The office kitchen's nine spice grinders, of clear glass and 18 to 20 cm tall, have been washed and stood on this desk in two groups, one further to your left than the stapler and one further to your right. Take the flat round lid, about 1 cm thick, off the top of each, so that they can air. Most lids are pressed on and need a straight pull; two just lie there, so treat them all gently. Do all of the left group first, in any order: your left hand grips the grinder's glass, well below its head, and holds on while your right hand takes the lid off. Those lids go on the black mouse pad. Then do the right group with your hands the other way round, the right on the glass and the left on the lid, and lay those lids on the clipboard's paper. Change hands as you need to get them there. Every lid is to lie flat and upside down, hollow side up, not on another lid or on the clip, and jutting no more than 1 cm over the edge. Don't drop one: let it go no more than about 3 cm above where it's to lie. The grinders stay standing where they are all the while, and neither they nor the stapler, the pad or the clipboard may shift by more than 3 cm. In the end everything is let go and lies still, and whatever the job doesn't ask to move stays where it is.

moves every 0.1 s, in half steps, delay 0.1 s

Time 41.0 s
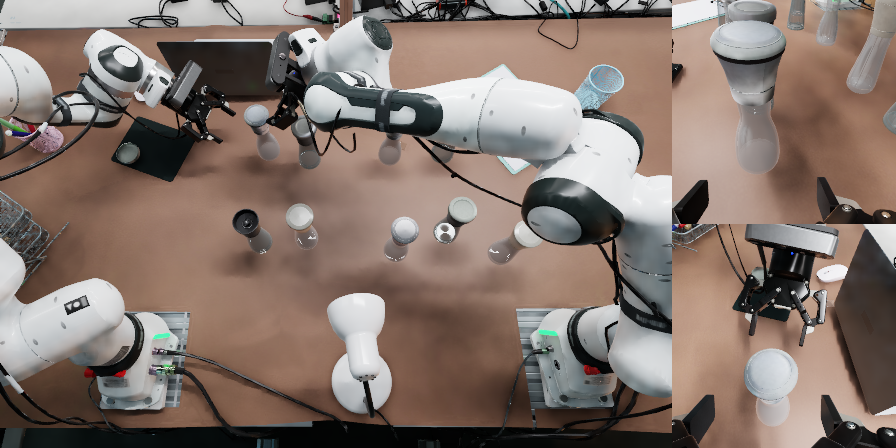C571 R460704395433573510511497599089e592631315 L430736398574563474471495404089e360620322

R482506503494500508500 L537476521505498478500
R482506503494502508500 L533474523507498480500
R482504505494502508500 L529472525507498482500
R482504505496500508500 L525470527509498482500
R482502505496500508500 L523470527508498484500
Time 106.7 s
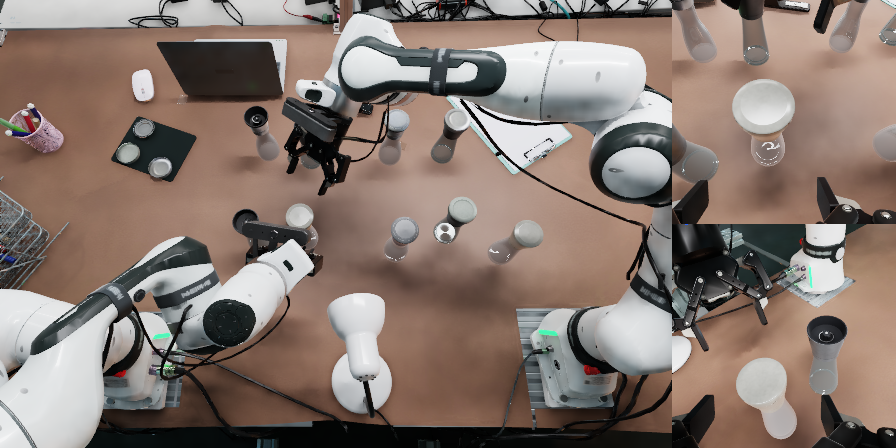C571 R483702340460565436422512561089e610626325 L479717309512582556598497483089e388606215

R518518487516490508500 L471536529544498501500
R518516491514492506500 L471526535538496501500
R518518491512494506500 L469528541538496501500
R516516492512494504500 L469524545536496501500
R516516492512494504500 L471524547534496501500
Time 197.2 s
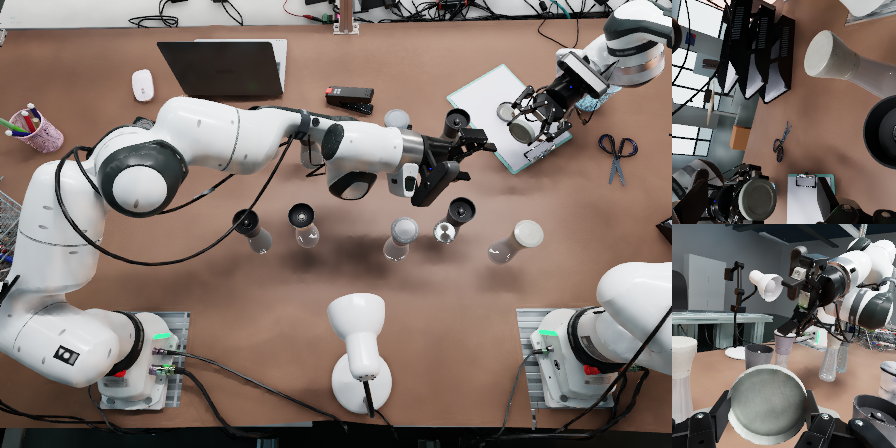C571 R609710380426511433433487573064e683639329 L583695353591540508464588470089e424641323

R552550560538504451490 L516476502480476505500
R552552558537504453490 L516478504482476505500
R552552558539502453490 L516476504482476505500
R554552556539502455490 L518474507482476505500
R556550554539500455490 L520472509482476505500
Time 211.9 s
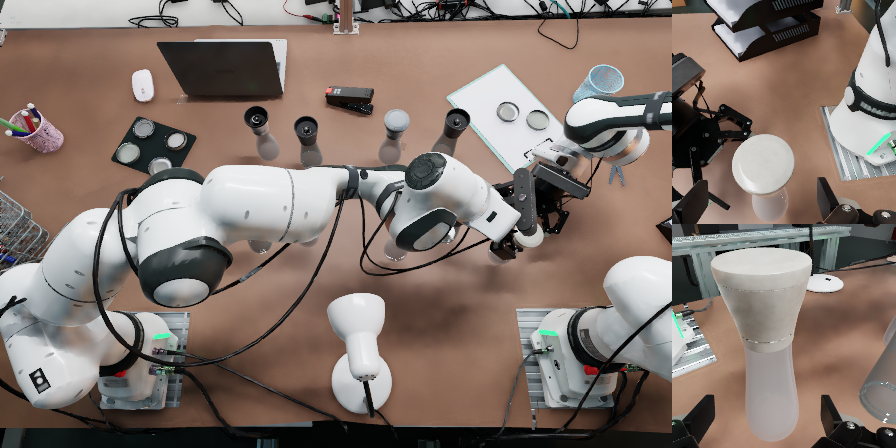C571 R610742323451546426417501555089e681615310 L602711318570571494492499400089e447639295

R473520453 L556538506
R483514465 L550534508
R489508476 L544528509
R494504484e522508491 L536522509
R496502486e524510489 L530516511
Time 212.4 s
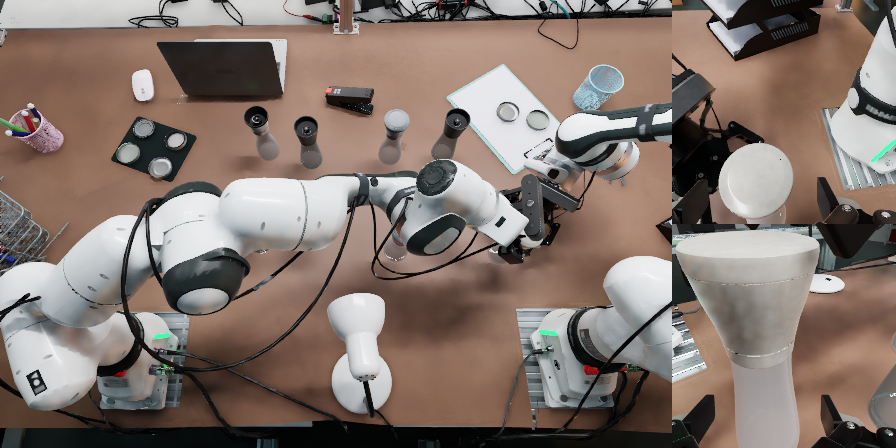C571 R607744318451545426417501556089e683616310 L608715317571570493492498400089e451647293

R498502488 L524512511
R498502488 L522512513
R500500488502502502460 L518512513
R500500490502502502460 L516512510
R500500492500502502460 L516512510
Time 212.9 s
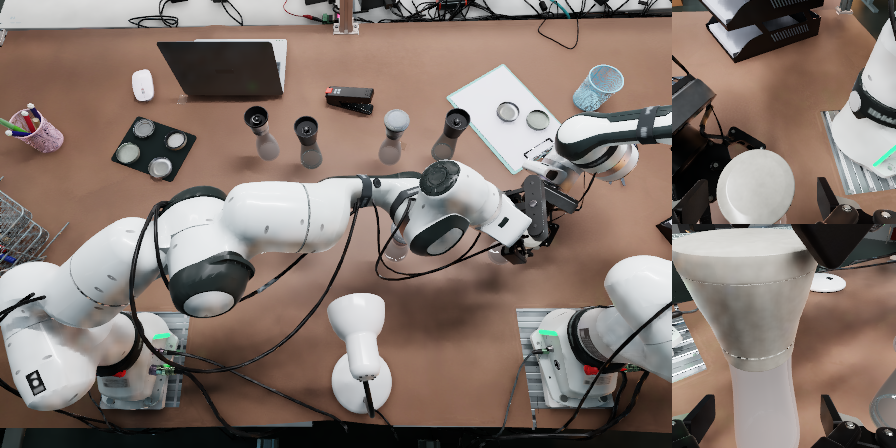C571 R606744317451546426417500556073e684617310 L609716317571570493492498400089e452650293

R500500496500500500460 L516514510
R498500498500500500460 L516508512
R498500500500498500460 L516498514
R498500500500498500460 L512488514
R498500500500500500460 L508482510
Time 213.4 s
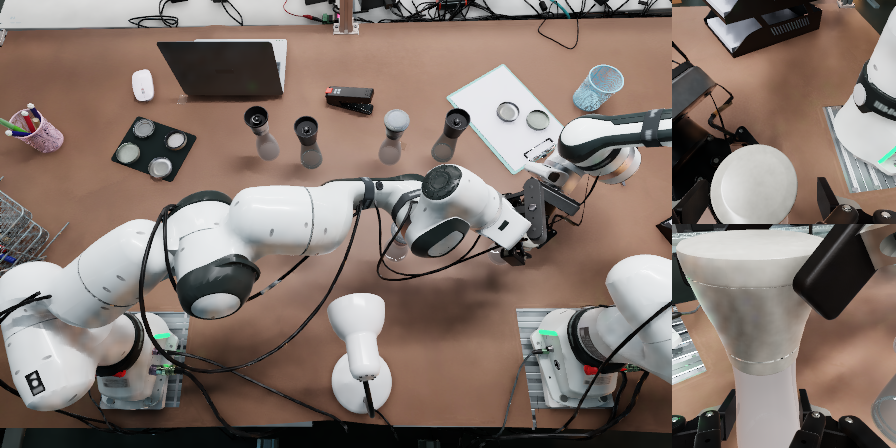C571 R607744317450546426417500556054e686617309 L610719318570571494492499400089e453653293

L504482504
L500488500
L498496496
L496500496
L494502496
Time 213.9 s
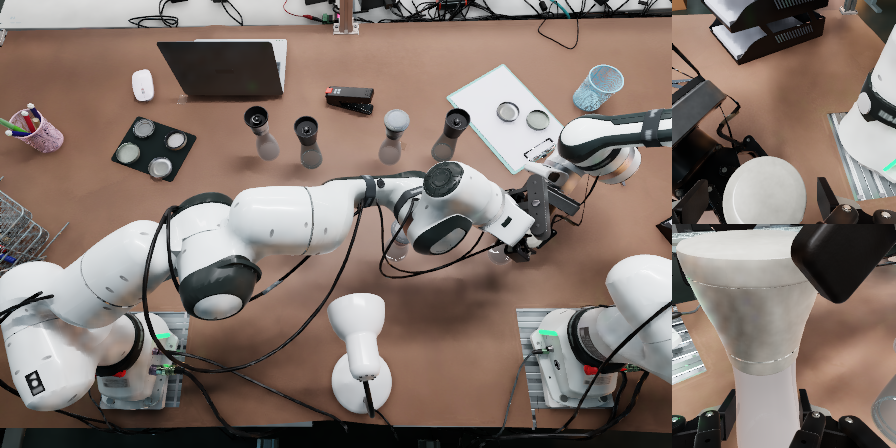C571 R607744317450546426417500556054e686617309 L612717319572570495492500400089e454654292

L494502498
L494502498500500500460
L494502498500500500460
L494502498500500500460
L496500500500500500460
L496498500500500500460
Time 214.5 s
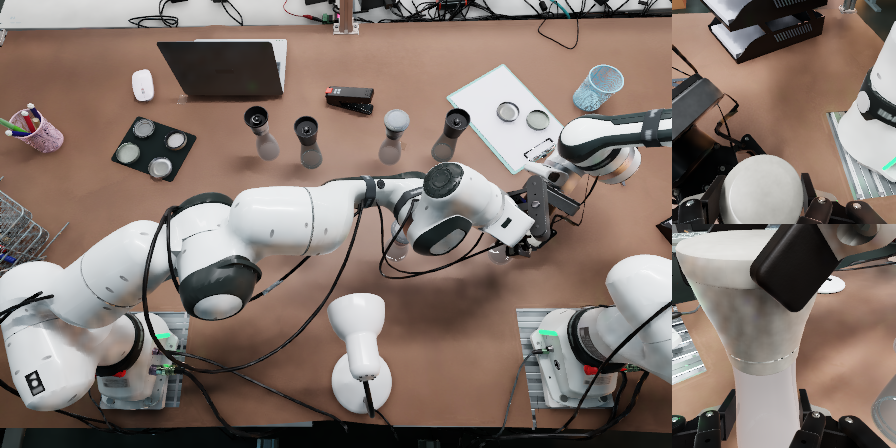C571 R607744317450546426417500556054e686617309 L611717319571570494492500400065e454654292

L496498500500500500460
L496498500500500500460
L496498500
L496498502
L498498502
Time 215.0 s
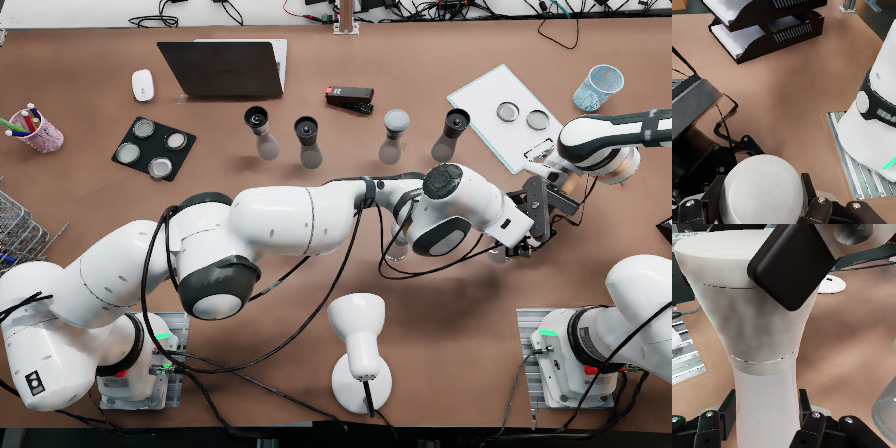C571 R606744317450546426417500556054e686617309 L611717318572570495492500400065e453654292

hold
R502504500 L500496502
R502506500 L500494500
R502506500 L500492500
R502506500 L502490498
R502506500 L502488498
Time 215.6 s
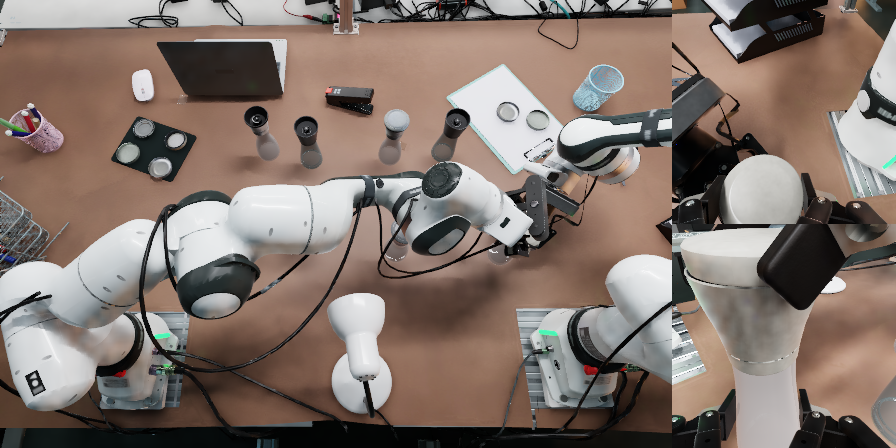C571 R606744317450546426417500556054e686617309 L611717319571570495493500400065e453653293

R502506500 L502486498
R502506500 L502484498
R502506500 L500484498
R502506500e510510502 L500480498
R502506500e510510502 L500480496
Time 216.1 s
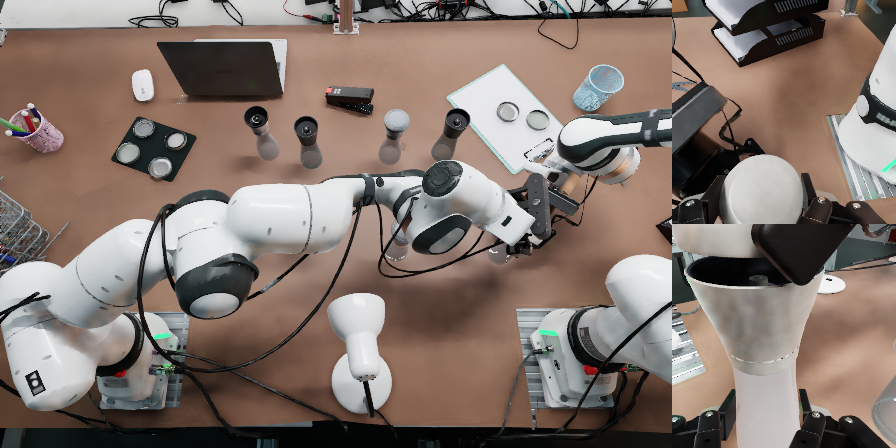C571 R606744317450546426417500556054e686617309 L611715319572569495493500400065e453652293

R502506500 L498484496
R502506500 L498484496
R502506500 L498484498
R502506500 L498486498
R502506500 L498484498
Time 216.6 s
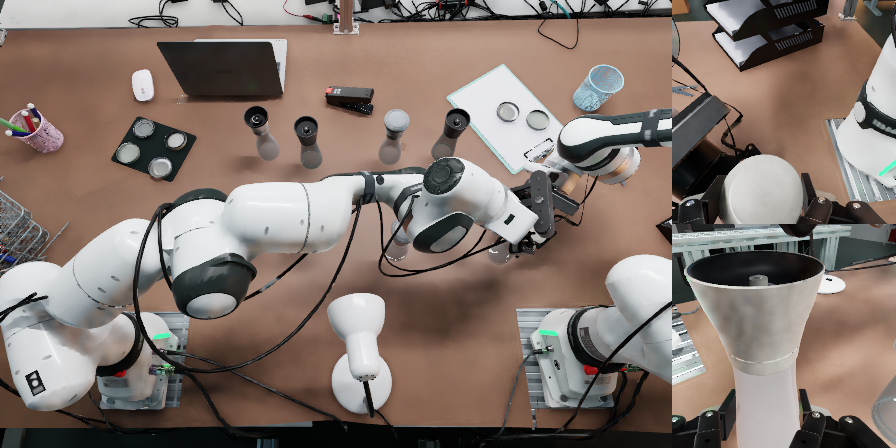C571 R606744317450546426417500556054e686617309 L611711319572569495493500400065e453650292

R502506500 L498484498
R502506500 L498488498
R502506500 L498494498
R502506500
R502506500
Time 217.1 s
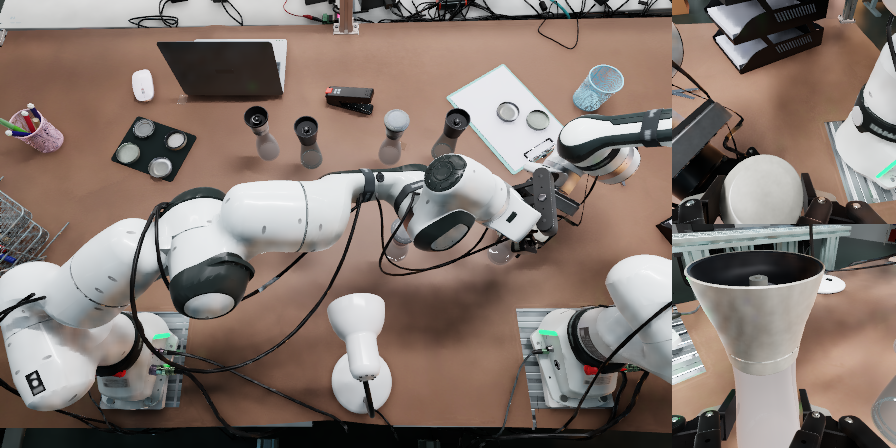C571 R606744317450546426417500556054e686617309 L611709319572569495493500400065e452649292

R502506500
R502506500
R502506500
R502506500
R502506500
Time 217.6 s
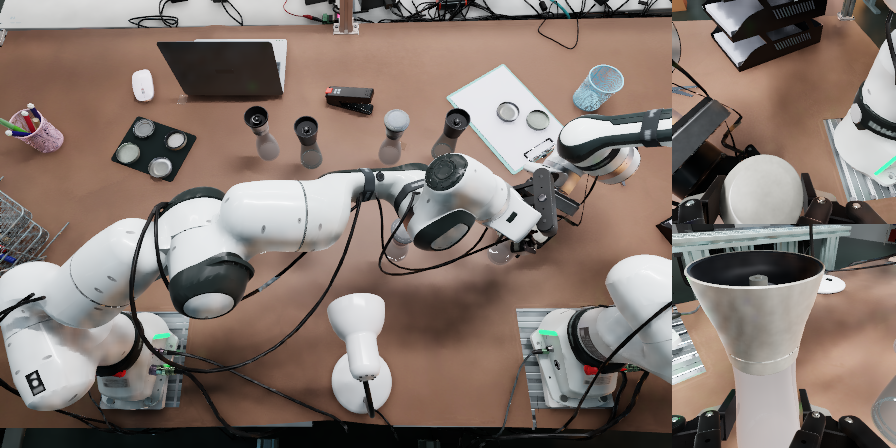C571 R606744317450546426417500556054e686617309 L611709319571570495492500400065e452649292

R502506500
R502506500
R502506500
R502506500
R502506500500500500536 L502494502
R502506500500500500536 L502490502502502498490
R513496518500500500536 L502486502504502498490
R525484535500498500528 L502484502504504496490
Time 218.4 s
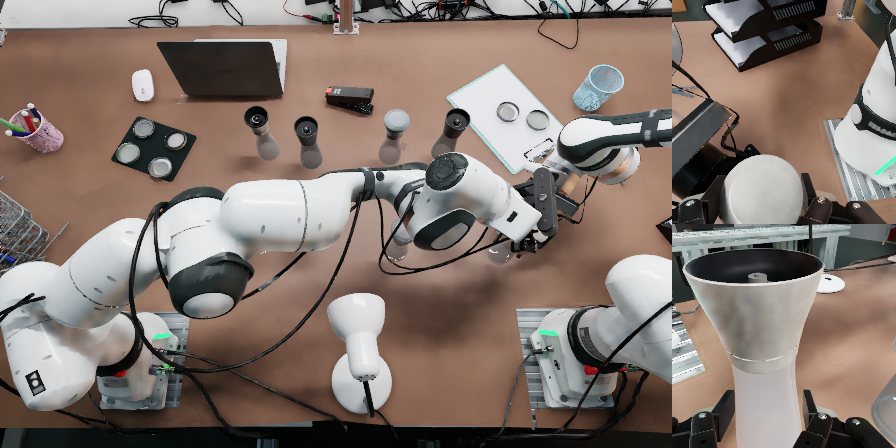C571 R606745317450546427417500556067e686617309 L611709319571570495492500400065e452649292

R538466555500498500516 L500478506508506494490
R552450570 L500472510512508492490
R552446566 L500474512514510492490
R552434566492498504500 L497472518520514489490
R548424561488498506500 L495472524526520485490
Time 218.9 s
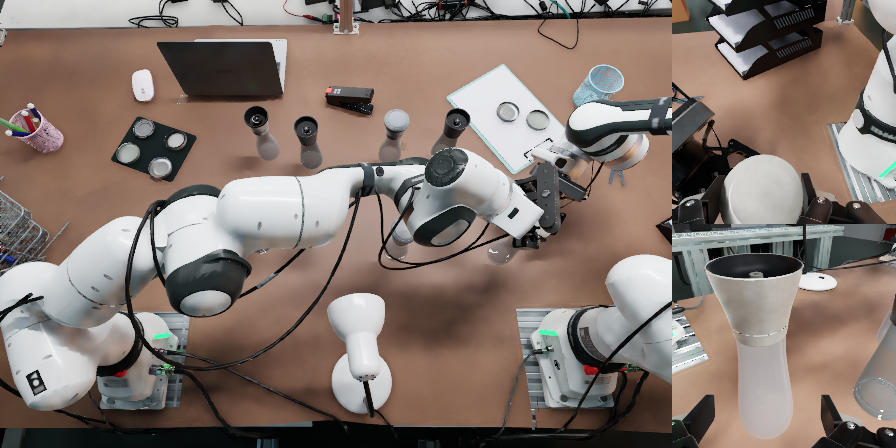C571 R611741327449546427418499557089e686618309 L611704321573568497489506401065e451647294

R542422557486500508500 L493476524526520485490
R530416561480502513500 L489478534531524483490
R518410565471506517500 L487476542537526481490
R508428550475506517500 L489482530528520485490
R498428554471508519500 L489484534531520483490
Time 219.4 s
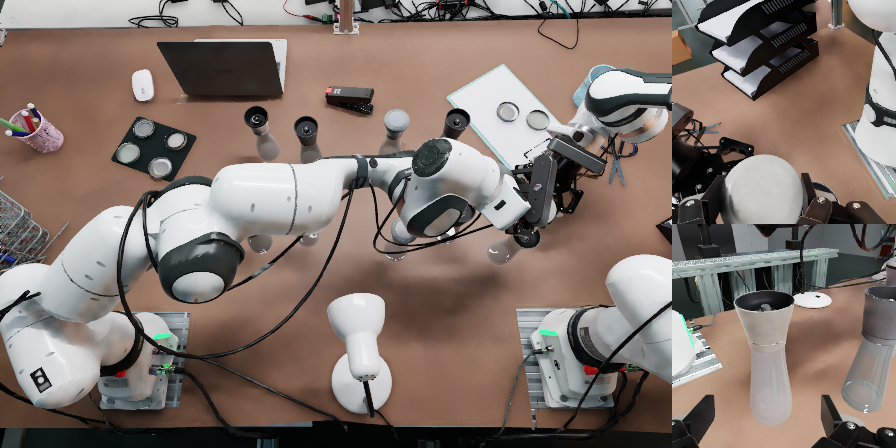C571 R617730336447538424418501558089e688620310 L611699327579561498479523405065e449646298

R490422554467508523500 L489482536535524481490
R486410558463508525500 L489480542541526477490
R484404564461506527500 L486482550543526475490
R484402564461506529500 L486486554545524473490
R484400562459506531500 L486492554545524471490
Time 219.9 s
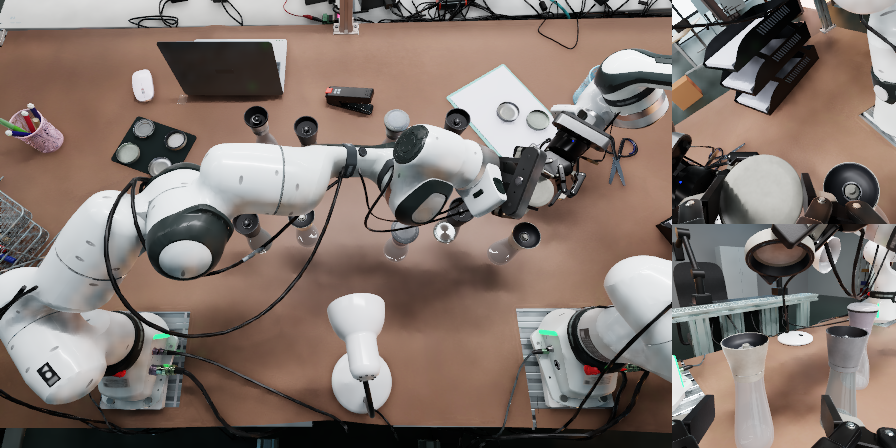C571 R614719344439516422422503562089e692629316 L608693336585553499470547417065e444646305

R486402560459506531500 L486494552545522471490
R488402558461506531500 L486496550545520469490
R490404556461506531500 L485496548545518469490
R492410552463504529500 L487496542543516469490
R501426542473502523500 L489500530531510475490
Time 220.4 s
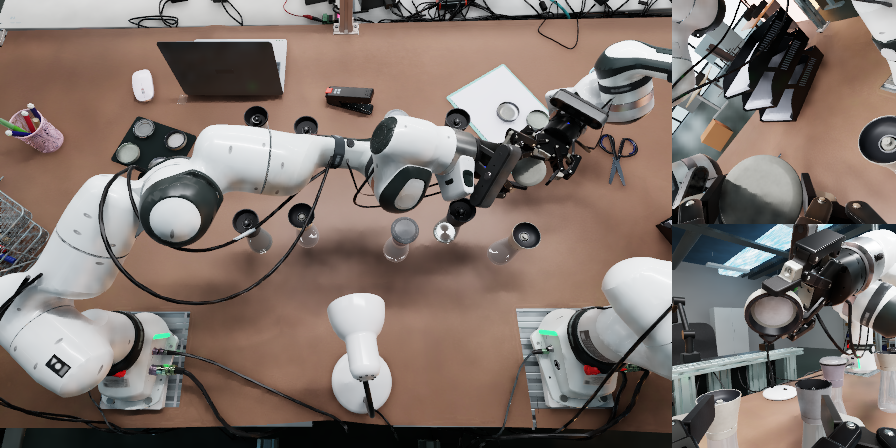C571 R608706352434487426425507566089e694641322 L605690345592540500468573439065e438651315

R501432534477502521500 L491500524527508477490
R501434528479500521500 L493500518525508481490
R503436522481500519500 L496500514523508481490
R505442520483500518500 L496502514519506483490
R508446514488500516500 L496504514514504484490
